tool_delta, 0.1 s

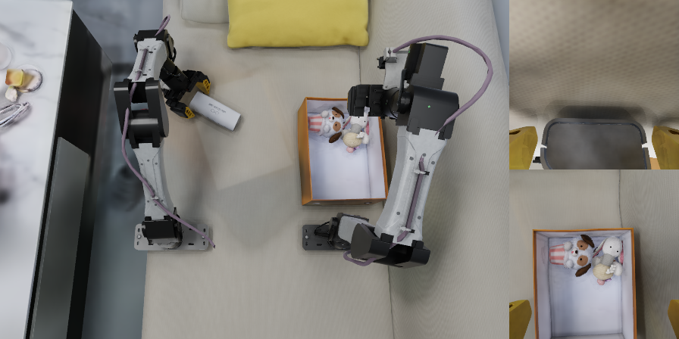R 271 750 332, -1 89 45, 100 1 1, 94. L -171 1043 454, 48 83 -29, 49 2 87, 78. Camera 1478, 0 97 23, 100 0 0

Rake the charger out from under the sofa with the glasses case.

R500500500 L501498500501501500499
